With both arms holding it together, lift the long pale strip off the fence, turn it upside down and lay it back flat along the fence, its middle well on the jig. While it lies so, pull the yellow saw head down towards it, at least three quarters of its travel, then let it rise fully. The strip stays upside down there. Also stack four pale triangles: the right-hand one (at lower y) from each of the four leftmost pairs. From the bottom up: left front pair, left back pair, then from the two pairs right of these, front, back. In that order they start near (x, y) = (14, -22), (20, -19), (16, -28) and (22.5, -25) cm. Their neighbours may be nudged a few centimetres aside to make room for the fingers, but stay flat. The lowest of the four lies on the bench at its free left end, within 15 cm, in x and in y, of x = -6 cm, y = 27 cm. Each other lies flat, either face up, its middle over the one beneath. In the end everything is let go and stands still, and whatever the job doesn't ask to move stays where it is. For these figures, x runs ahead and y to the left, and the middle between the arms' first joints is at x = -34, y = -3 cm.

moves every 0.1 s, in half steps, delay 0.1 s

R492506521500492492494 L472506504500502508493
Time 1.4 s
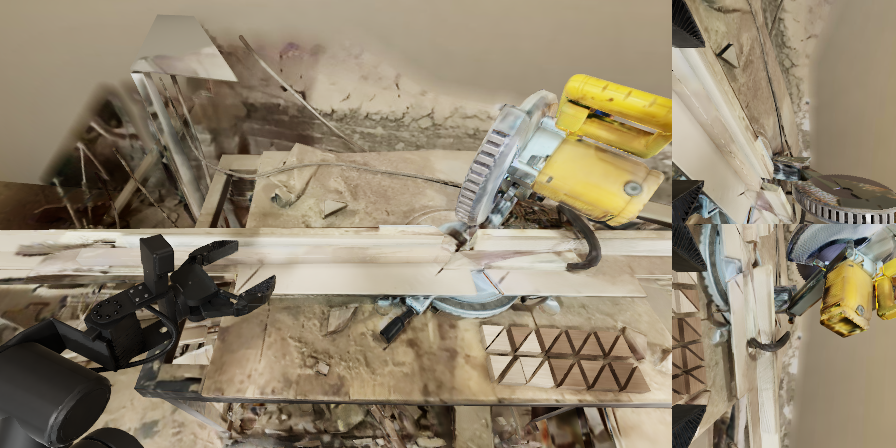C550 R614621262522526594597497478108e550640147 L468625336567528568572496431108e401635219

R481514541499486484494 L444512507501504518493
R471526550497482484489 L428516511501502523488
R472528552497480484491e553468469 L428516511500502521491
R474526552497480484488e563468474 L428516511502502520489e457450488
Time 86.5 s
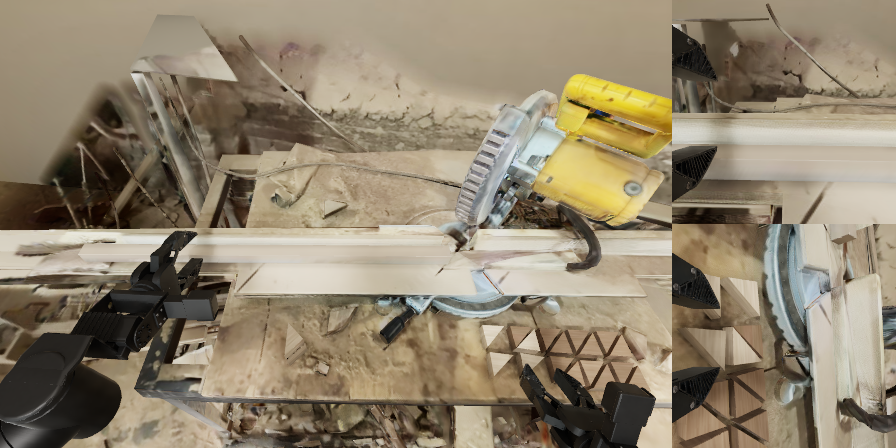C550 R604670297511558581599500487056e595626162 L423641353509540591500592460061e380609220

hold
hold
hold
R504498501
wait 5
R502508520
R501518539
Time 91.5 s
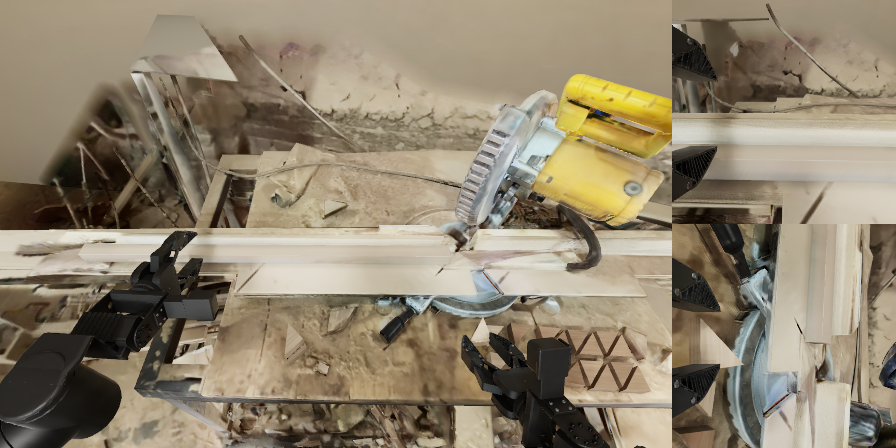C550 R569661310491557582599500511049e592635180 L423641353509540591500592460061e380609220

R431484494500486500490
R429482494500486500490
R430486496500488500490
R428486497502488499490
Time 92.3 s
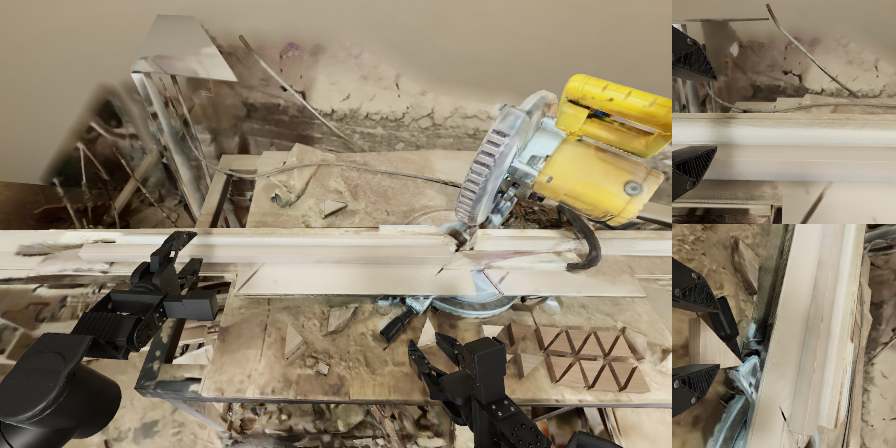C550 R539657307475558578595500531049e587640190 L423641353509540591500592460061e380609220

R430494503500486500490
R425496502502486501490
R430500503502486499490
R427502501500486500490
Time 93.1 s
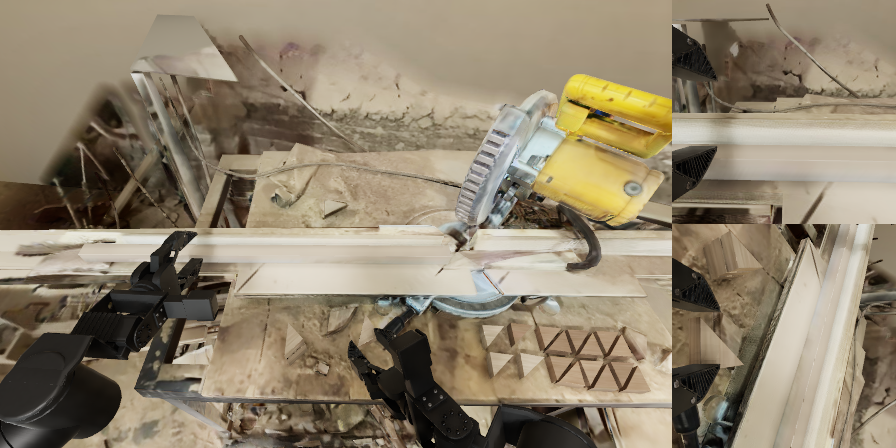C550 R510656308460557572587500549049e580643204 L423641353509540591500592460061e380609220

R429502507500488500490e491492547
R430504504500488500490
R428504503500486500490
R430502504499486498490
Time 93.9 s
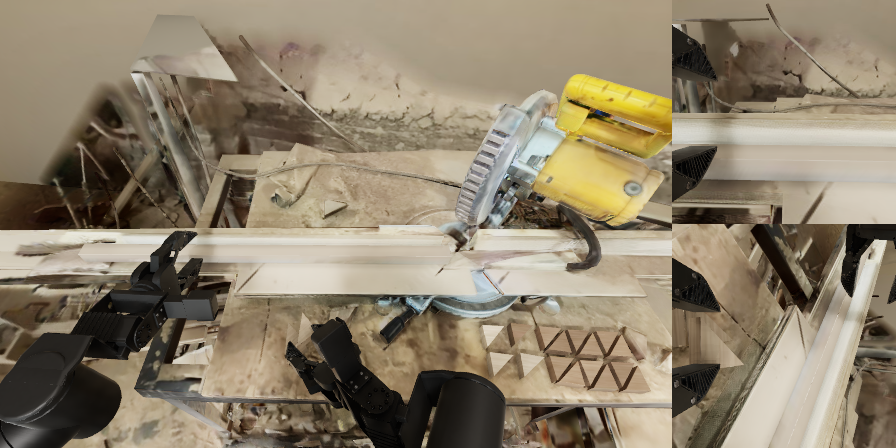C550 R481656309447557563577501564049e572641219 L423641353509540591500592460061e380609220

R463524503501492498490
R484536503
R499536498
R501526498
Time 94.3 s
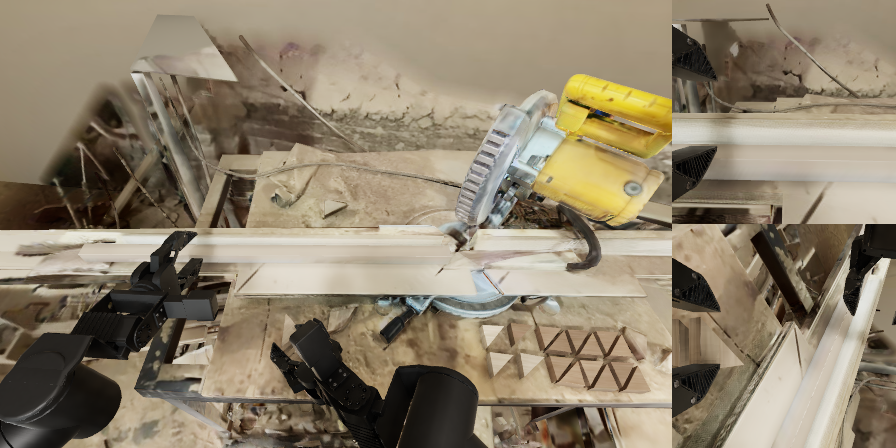C550 R476661310445557561574500567049e572639222 L423641353509540591500592460061e380609220

R502516499
R502510499e509494503
R504506499498500501514e510492505
R507504502499500498510
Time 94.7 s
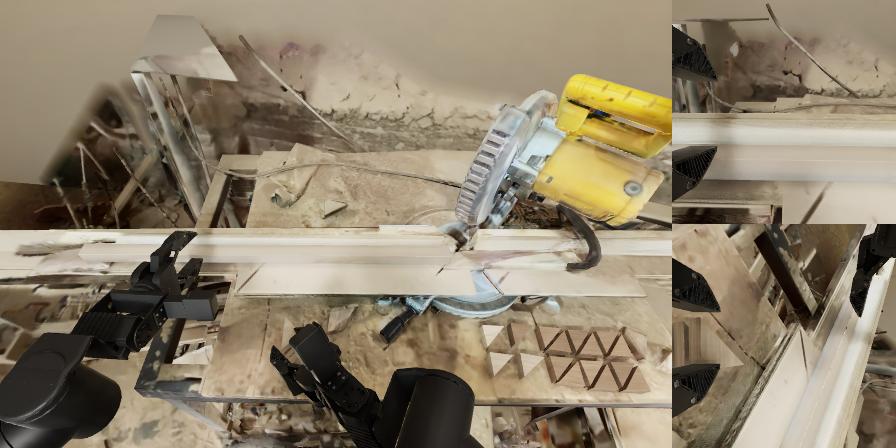C550 R475662310445557561574500567049e572639222 L423641353509540591500592460061e380609220

R515462489499500498508
R524418476
R525384478
R527386479e493484531
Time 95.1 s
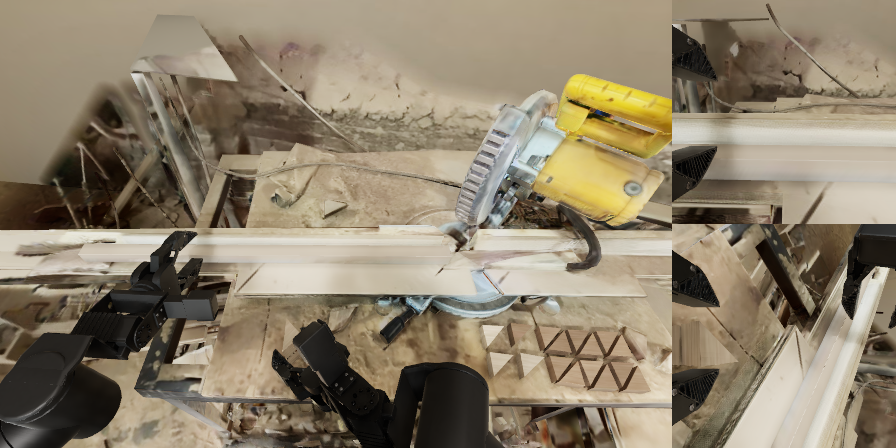C550 R479653306445559560574500568058e572638224 L423641353509540591500592460061e380609220

R516430491e503484522
R509474508
hold
hold
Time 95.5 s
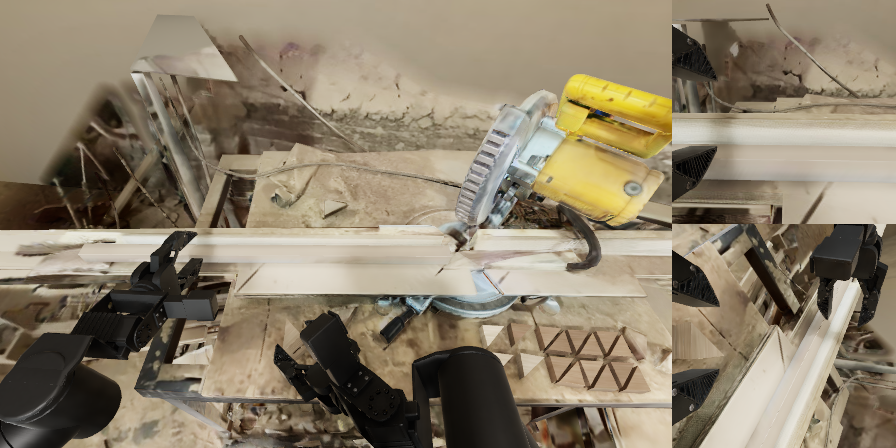C550 R481641304445557561574500567058e571637228 L423641353509540591500592460061e380609220

hold
hold
hold
hold
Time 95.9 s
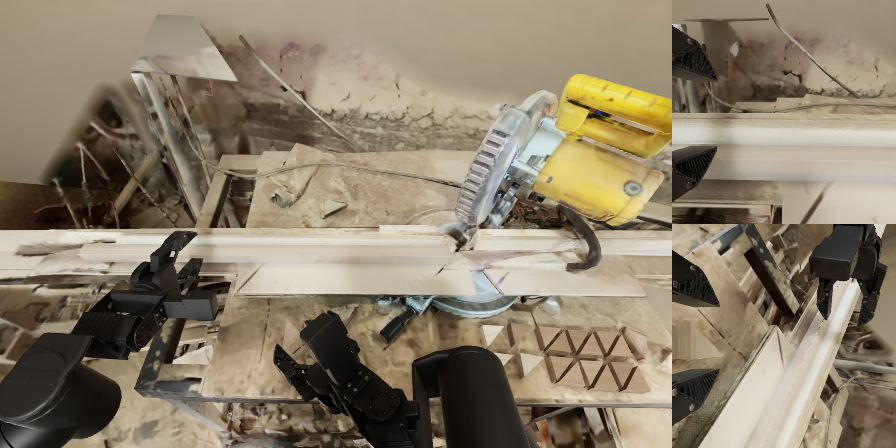C550 R481641304445557561574500567058e571636228 L423641353509540591500592460061e380609220

hold
hold
hold
hold
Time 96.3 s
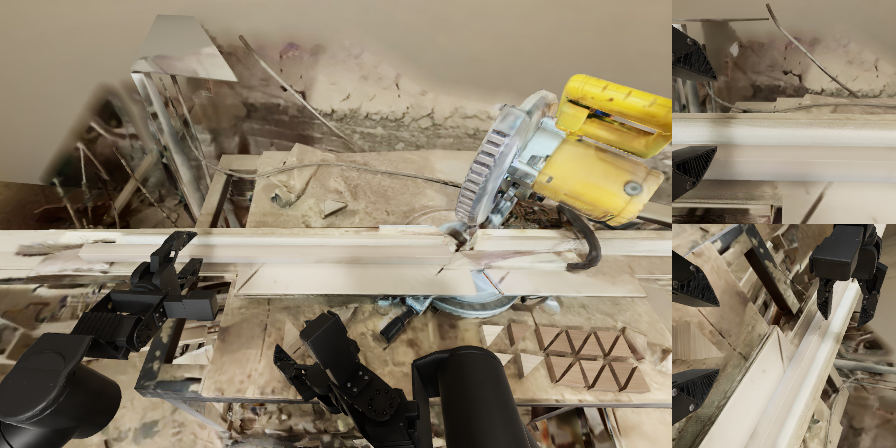C550 R481641304445557561574500567058e571636228 L423641353509540591500592460061e380609220

hold
hold
hold
hold
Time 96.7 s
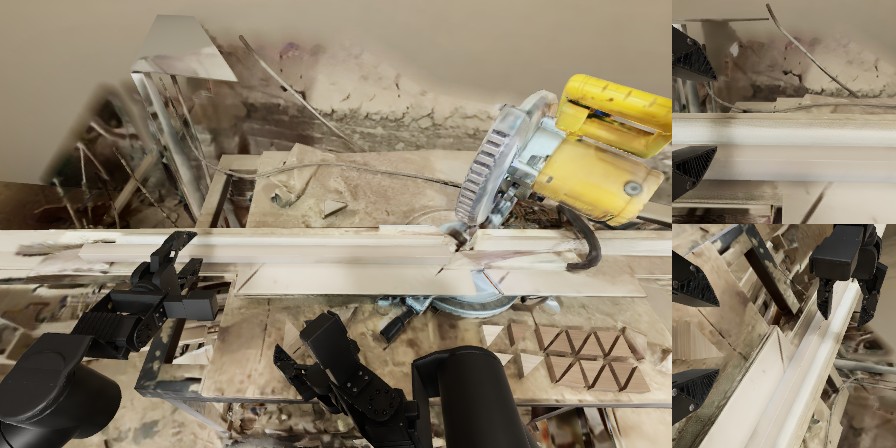C550 R481641304445557561574500567058e571636228 L423641353509540591500592460061e380609220

done
